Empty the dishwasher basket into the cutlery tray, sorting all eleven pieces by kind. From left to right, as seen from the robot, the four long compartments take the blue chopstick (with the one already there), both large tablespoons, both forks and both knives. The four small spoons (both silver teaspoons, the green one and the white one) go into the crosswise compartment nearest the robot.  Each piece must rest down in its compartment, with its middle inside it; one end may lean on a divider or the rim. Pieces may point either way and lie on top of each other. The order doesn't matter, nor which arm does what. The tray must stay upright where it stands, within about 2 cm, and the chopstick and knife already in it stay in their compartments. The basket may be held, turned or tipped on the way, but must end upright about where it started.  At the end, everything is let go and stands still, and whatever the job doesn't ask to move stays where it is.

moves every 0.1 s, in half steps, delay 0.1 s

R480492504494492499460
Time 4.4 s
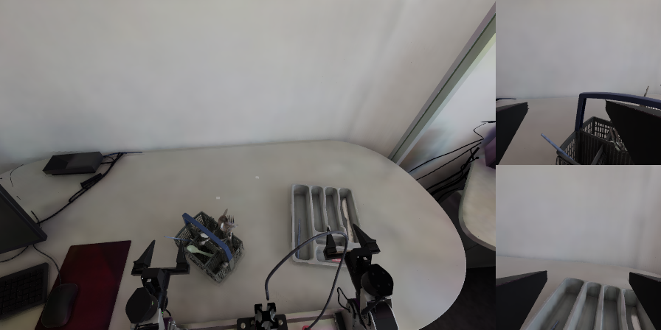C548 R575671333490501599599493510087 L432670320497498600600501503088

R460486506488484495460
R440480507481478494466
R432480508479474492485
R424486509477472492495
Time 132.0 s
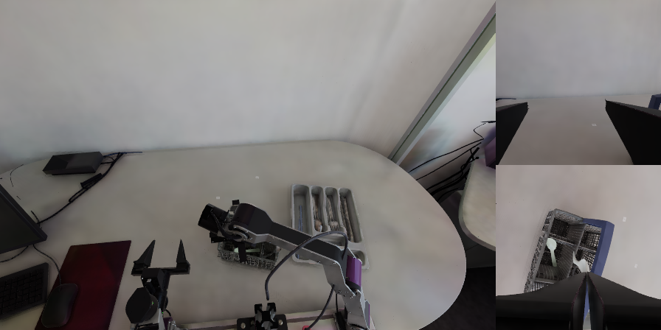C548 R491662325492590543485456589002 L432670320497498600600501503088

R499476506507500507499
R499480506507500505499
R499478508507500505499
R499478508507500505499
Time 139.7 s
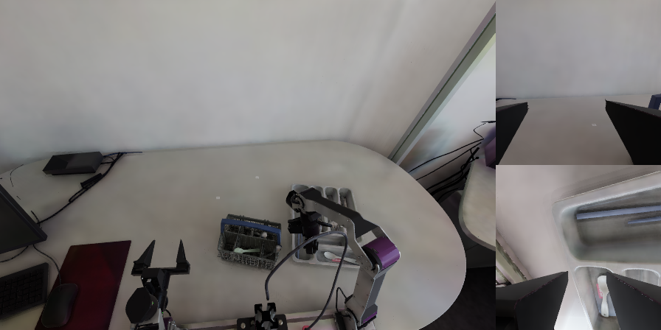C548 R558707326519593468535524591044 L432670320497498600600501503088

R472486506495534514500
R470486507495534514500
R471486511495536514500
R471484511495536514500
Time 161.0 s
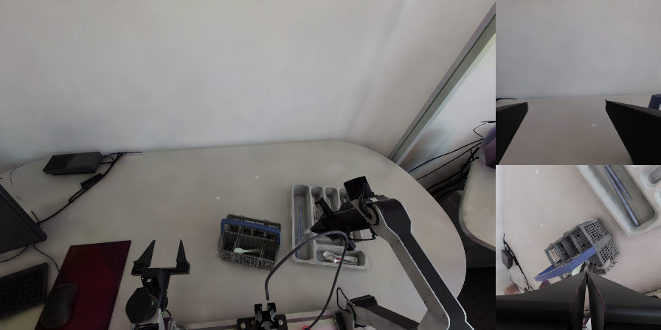C548 R549662325442580518553553434003 L432670320497498600600501503088

R569530512470520519498
R567534510472522521498
R565536508472524523498
R563542504470524523498
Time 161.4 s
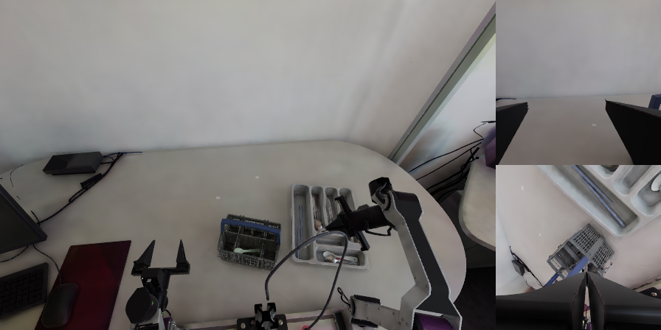C548 R561666327436575515539549422003 L432670320497498600600501503088

R561544505470524525498
R558548501472524527498
R556548499472526527498
R554550495472528527498
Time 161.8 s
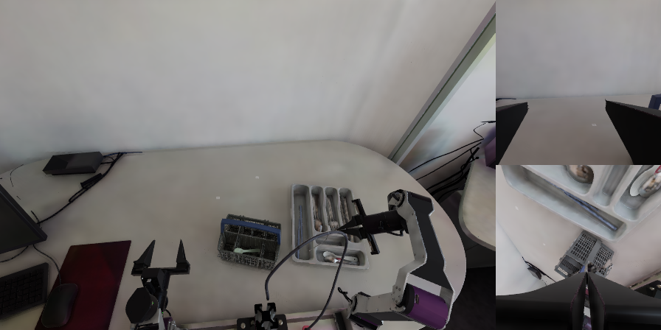C548 R574674329427566515517539410003 L432670320497498600600501503088

R552550495474528528498
R547552492474528528498
R547554490474528528498
R545556488478528528498
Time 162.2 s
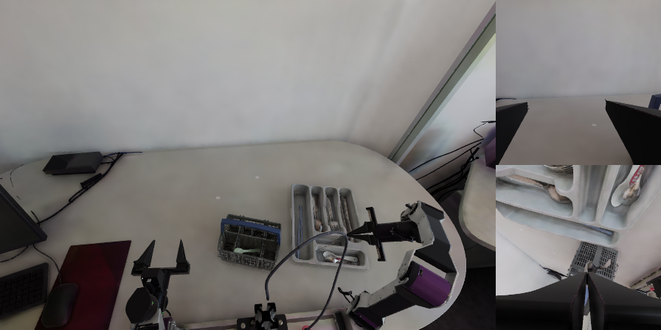C548 R583682328421558520497529404003 L432670320497498600600501503088

R543556486479528530498
R541558486480528528498
R539560487480528528498
R535562485482528526498
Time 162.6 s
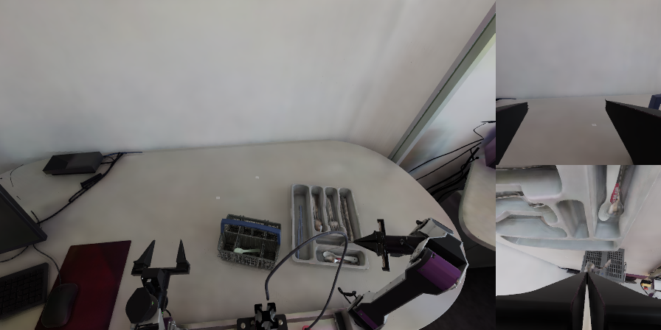C548 R593694326416546530474513404003 L432670320497498600600501503088

R531560483484526524498
R517540488487516517498
R509534491491512515498
R505534493493510511498
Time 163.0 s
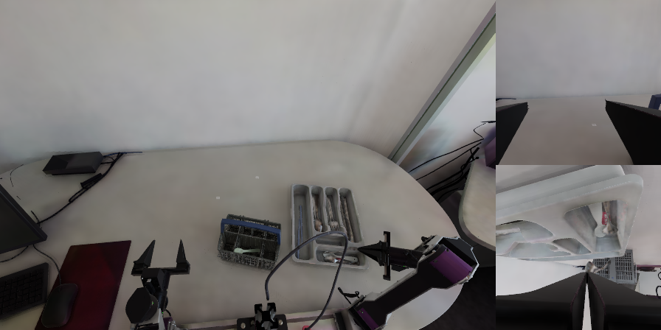C548 R598702324416540537462504408003 L432670320497498600600501503088

R505534493493510511498
R503528494495508510498
R502522496497506508498
R500520496496504504498
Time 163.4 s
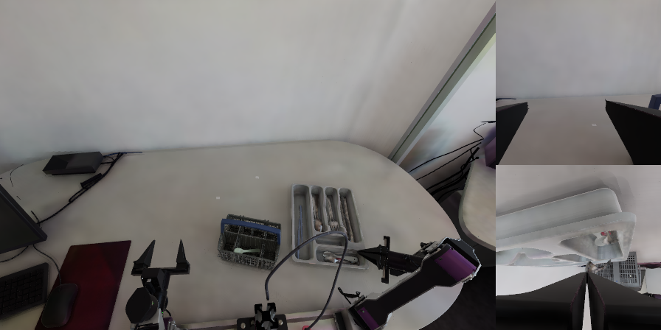C548 R599708323416538539457500409003 L432670320497498600600501503088

R498518496
R496516496
R496516496
R496514496499502506498
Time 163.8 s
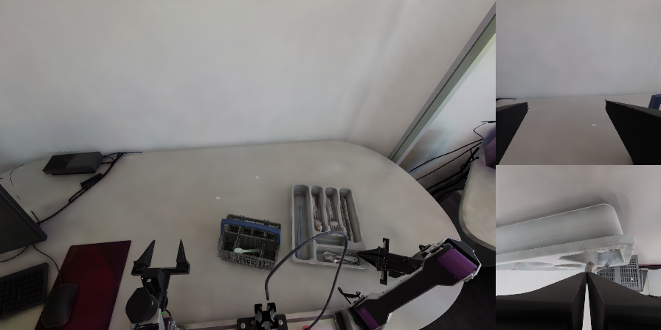C548 R600711323417538540457500410003 L432670320497498600600501503088

R496508496499502506514
R498502498498502504512
R498500498498500502509
hold
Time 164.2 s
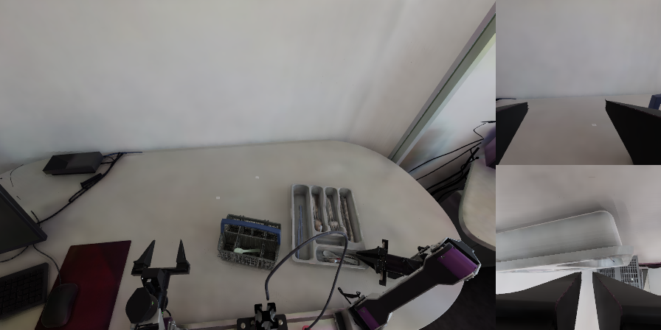C548 R599712323416537540456499410013 L432670320497498600600501503088

hold
hold
R502478498504496498500
R506456495509490493500
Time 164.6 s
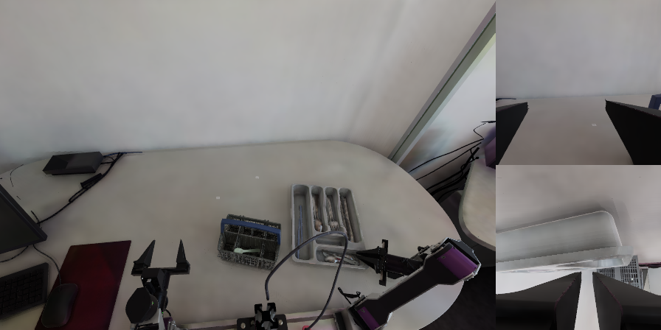C548 R599712323416537540456499410013 L432670320497498600600501503088

R494448501517482488523
R485452507522476482523
R471458511524472482513
R467462513524472480500
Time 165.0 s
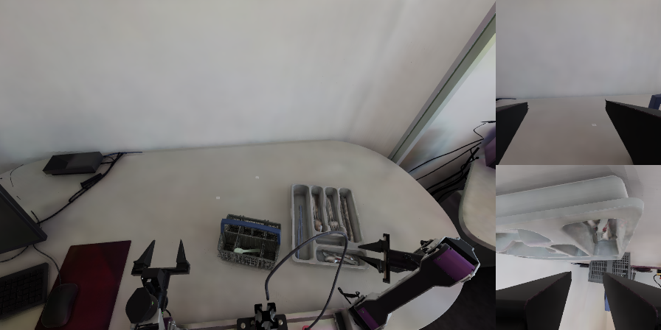C548 R597703323415538535467512406035 L432670320497498600600501503088

R465464513524472480500
R463464511526472482500
R463464511526472482500
R463464513524472482500
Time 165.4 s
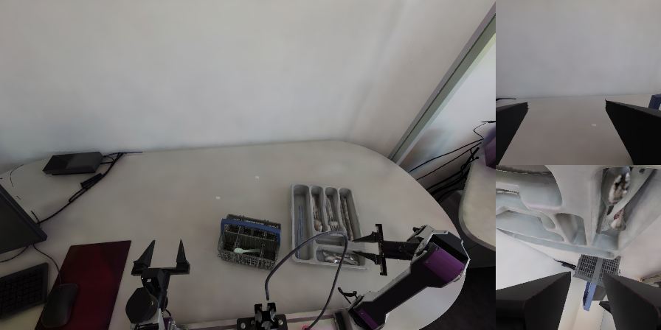C548 R591697326414544526487531406035 L432670320497498600600501503088

R461464513526472480500
R459466514528472479500
R457468512528472479500
R455468514530474479500
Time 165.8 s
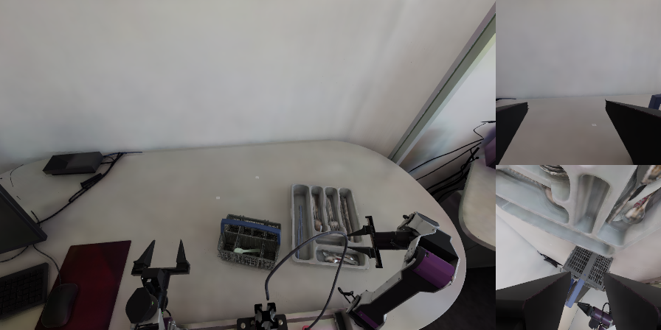C548 R582691328416552517512547413035 L432670320497498600600501503088

R453468514532474479500
R451470512530474479500
R447472511530474479500
R445472509530476479500
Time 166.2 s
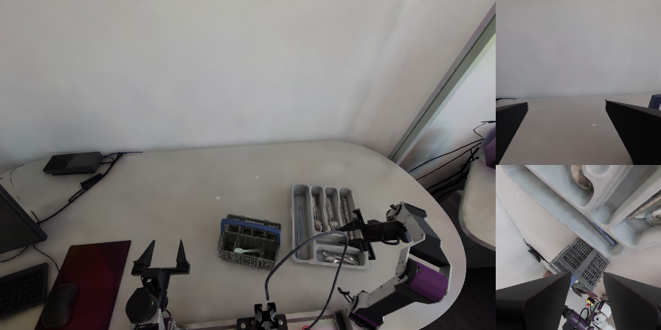C548 R573686330421559513533560427035 L432670320497498600600501503088

R442472505530476477500
R440474503530476477500
R436474502532476477500
R434474500532476477500
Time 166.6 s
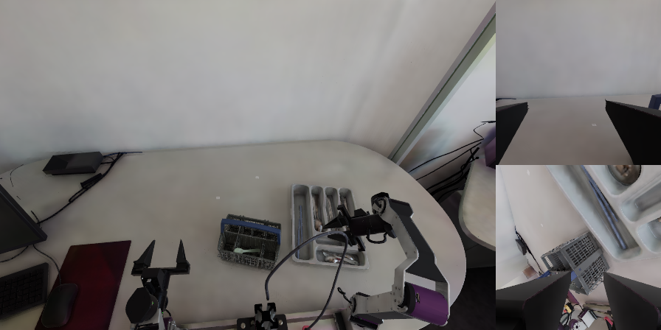C548 R562681332428568514551566445035 L432670320497498600600501503088

R432472498532476477500
R430470498532478479500
R429470496534478479500
R429470492534478481500
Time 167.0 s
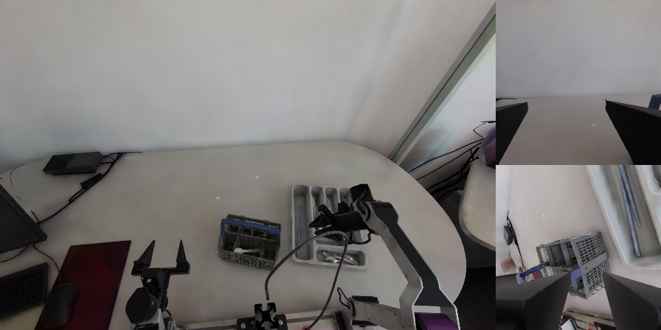C548 R550677332435574518566566464035 L432670320497498600600501503088

R429470490534478481500
R429470490532478481500
R427470488532478481500
R427468486532480481500
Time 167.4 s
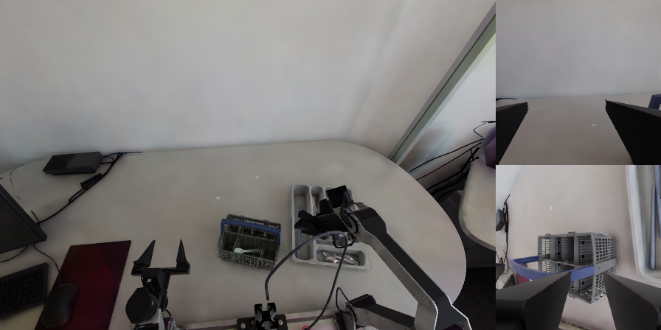C548 R536673331445579526580559489035 L432670320497498600600501503088

R426468482532480481500
R426470480530480481500
R426474476530480481500
R424482477528480479500
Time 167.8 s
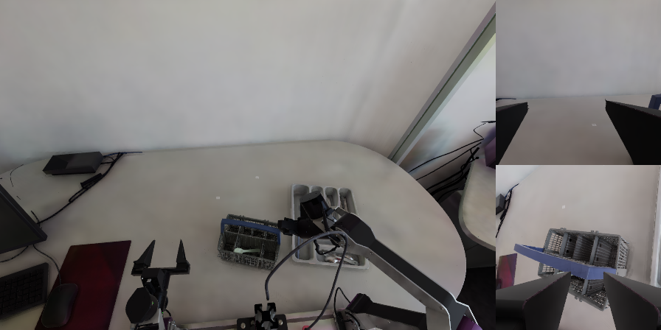C548 R525669328453580536587548509035 L432670320497498600600501503088

R423494475526478478500
R424502477526478478500
R428520480526480480500
R430532484526480482500
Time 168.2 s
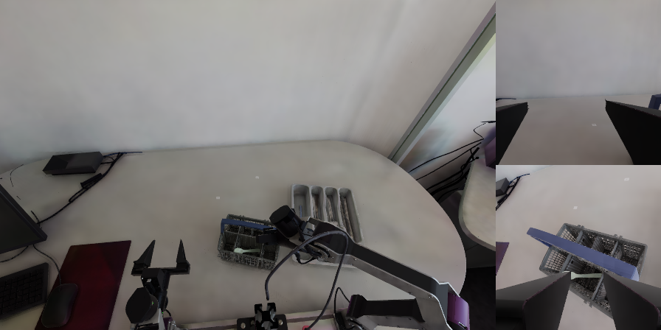C548 R511668324460579546591531527035 L432670320497498600600501503088

R439548489524480482500
R447560493521482482500
R457562496517486486500
R466556497513488489500
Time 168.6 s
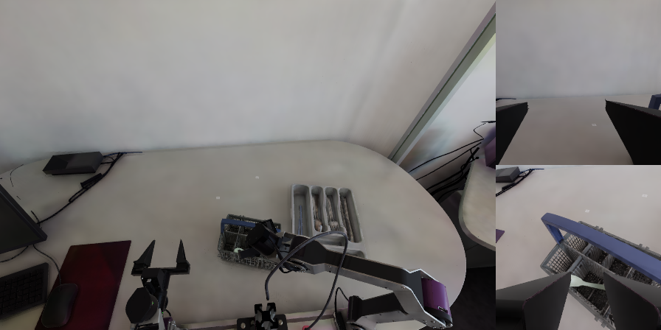C548 R500675323461575554589516542035 L432670320497498600600501503088

R476546498511490491500
R486528499507494493500
R488522499506494495500
R486520501508494497500
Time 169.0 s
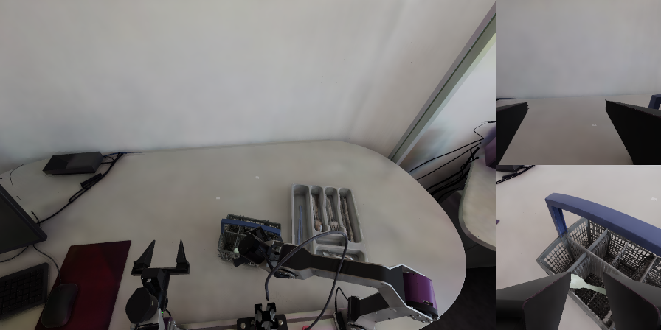C548 R496683323462573557587508548035 L432670320497498600600501503088

R488522499506496495500
R490522499504496496500
R490516499506496497500
R490514501506496497500
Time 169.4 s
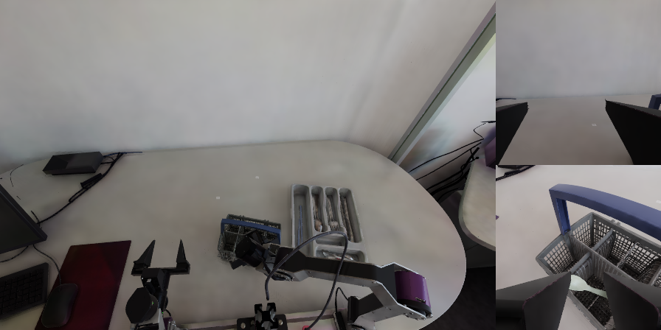C548 R493686323462572558586505550035 L432670320497498600600501503088

R492516499504496496500
R492514499504496498500
R494508499
R498504498
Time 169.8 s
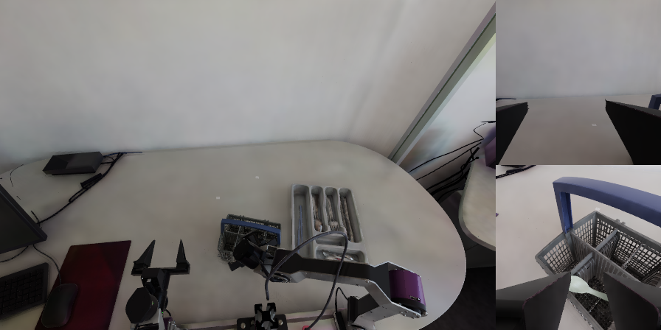C548 R492689323461571559585503552035 L432670320497498600600501503088

hold
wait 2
R495522514498492504500
R490544525497484508500
R500542524494490505500
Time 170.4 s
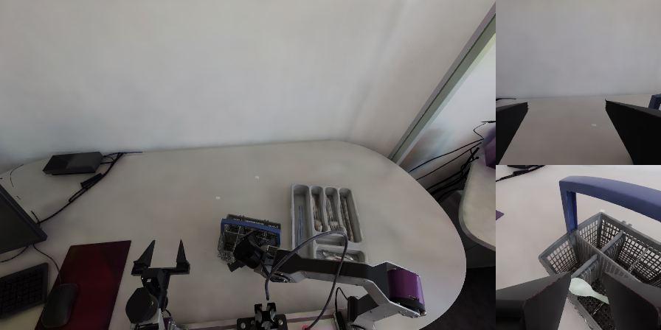C548 R490691325455569556581506558035 L432670320497498600600501503088

R507532513490484495500
R503518510485472493500
R505508512485468491500
R507506509489468487500
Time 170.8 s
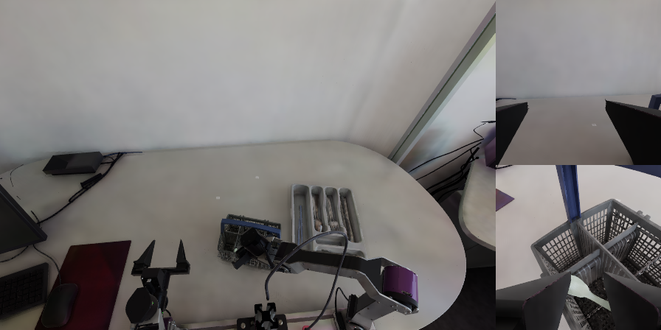C548 R490696327450575544572507569035 L432670320497498600600501503088

R506504503491468485500
R506504501492468483500
R508506501494470478494
R510508503496472476494
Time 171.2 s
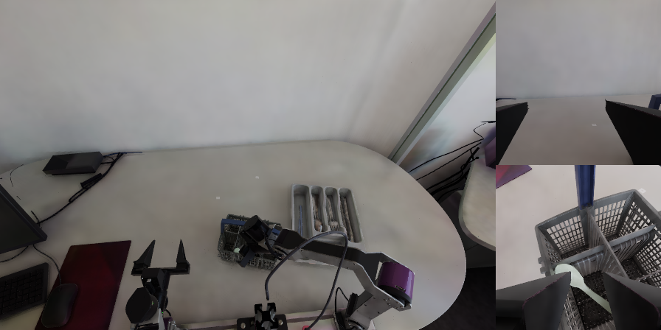C548 R492698327451582528554504584035 L432670320497498600600501503088

R512512503498476472500
R514516503499478468500
R510516501499480470494
R506516501498482476494
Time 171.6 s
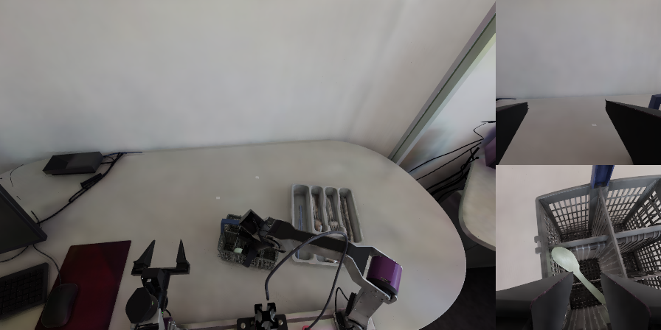C548 R495701327466592519536495593028 L432670320497498600600501503088

R504514500498484480500
R504514500496486482500
R502514498496484482500
R502514498496484482500
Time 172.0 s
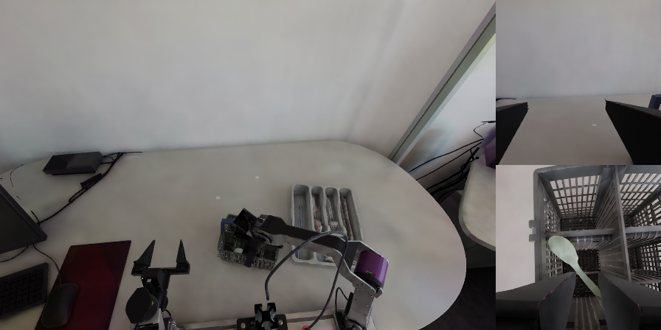C548 R496703326474595515526492596025 L432670320497498600600501503088

R502510498497492488500
hold
hold
hold
